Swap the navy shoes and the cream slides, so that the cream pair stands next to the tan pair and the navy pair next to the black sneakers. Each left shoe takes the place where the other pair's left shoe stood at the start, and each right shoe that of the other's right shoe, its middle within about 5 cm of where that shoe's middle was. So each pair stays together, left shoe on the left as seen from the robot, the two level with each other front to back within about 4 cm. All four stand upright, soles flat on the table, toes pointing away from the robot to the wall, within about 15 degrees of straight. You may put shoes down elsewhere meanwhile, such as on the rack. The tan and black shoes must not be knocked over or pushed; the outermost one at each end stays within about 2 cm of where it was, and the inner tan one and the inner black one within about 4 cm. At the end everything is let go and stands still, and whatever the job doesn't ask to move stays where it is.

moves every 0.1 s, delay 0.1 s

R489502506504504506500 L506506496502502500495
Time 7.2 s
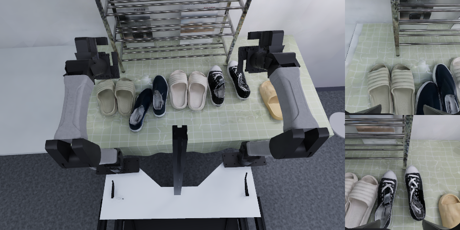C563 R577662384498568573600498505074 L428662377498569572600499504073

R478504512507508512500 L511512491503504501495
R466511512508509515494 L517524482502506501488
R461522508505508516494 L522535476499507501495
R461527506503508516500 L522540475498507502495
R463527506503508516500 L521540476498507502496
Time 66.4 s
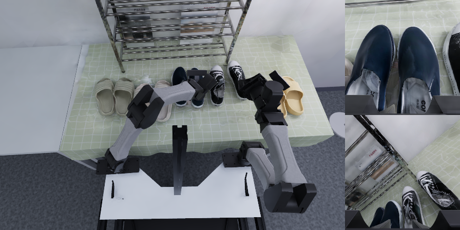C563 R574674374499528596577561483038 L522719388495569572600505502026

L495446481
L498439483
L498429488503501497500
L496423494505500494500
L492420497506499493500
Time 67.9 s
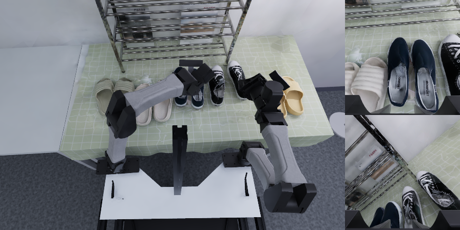C563 R574674374499528596577561483038 L510686373496570572600505501041

L479471500503499498500
L481474500503500498500
L481477500
L481476501
L482474501503500498500
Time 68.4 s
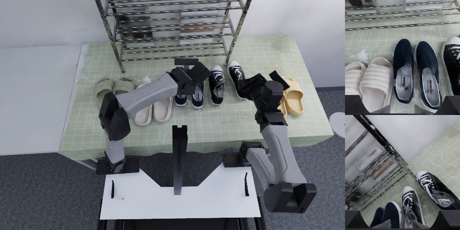C563 R574674374499528596577561483038 L507683372495569572600505502041

L483473501503500498500
L482474500503500498500
L484477501503500498500
L486479502
L487481502
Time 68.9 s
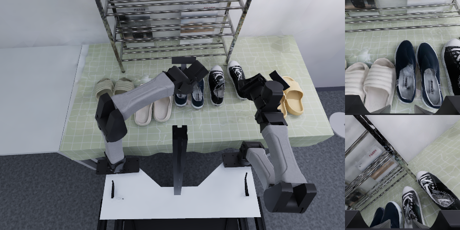C563 R574674374499528596577561483038 L505680371496569572600504502041

L488481502
L488481502
L489480503
L490482503
L494489501
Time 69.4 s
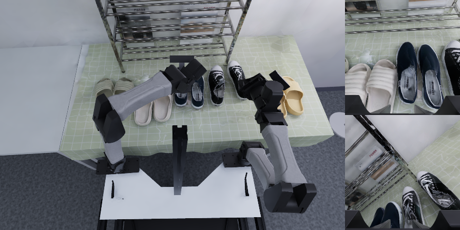C563 R574674374499528596577562483038 L503677372496568573600503502041

L498497500
hold
L501503500
L501503500
L501503500
L501503500
L501502500
L501502500
L501502500
L501502500
L501502500
L501502500
L501502500
L501502501
L501502501
L501502500
L501502500
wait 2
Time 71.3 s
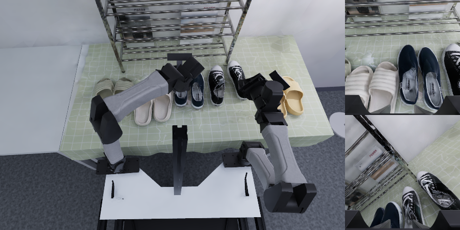C563 R574674374499528596577562483038 L502675372497567574600502502041

hold
hold
hold
hold
hold
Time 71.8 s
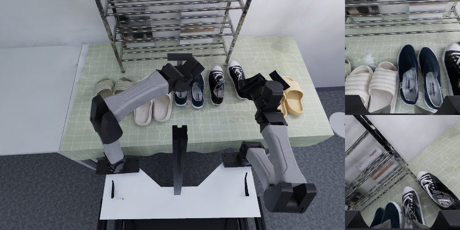C563 R574674374499528596577562483038 L502675372497567574600502502041

done
